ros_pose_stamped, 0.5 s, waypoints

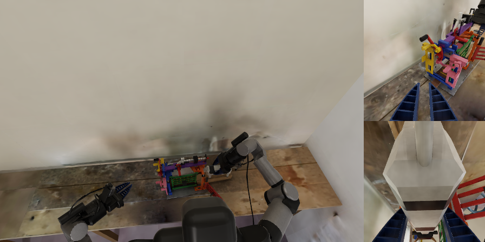R 433 -168 136, 2 50 -87, -100 3 0, 46. L 328 304 269, 67 -67 -32, -70 -71 0, 14. Camera -65 41 1203, 65 -4 -76, -9 -100 -3
right_pose: {position: {x: 0.4326, y: -0.1677, z: 0.1356}, orientation: {x: -0.673, y: 0.694, z: 0.178, w: 0.185}}
right_gripper: {position: 0.0459}
left_pose: {position: {x: 0.3282, y: 0.3040, z: 0.2693}, orientation: {x: 0.752, y: -0.308, z: 0.538, w: 0.223}}
left_gripper: {position: 0.0135}

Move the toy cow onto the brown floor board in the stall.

right_pose: {position: {x: 0.4359, y: -0.1187, z: 0.1283}, orientation: {x: -0.710, y: 0.656, z: 0.190, w: 0.174}}
right_gripper: {position: 0.0001}
left_pose: {position: {x: 0.3281, y: 0.3040, z: 0.2693}, orientation: {x: 0.752, y: -0.308, z: 0.538, w: 0.223}}
left_gripper: {position: 0.0132}
